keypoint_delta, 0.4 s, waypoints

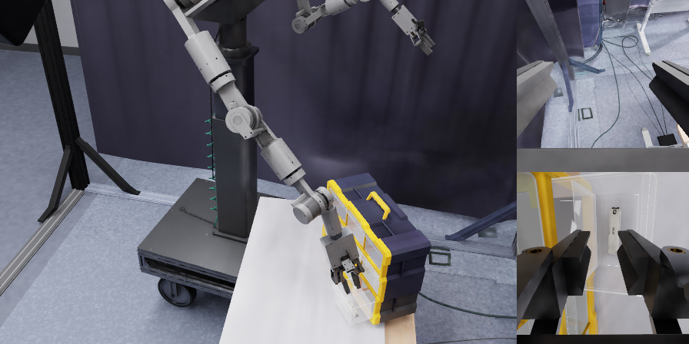R 286 1250 1206, 30 95 -5, -91 27 -31, 23. L 688 843 2097, 69 66 -28, -36 -2 -93, 74. Base. Camera 1381, 0 56 83, 100 0 0

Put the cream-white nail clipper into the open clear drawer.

R493476497504499503496502499 L500502500499500501499500501 B500500500
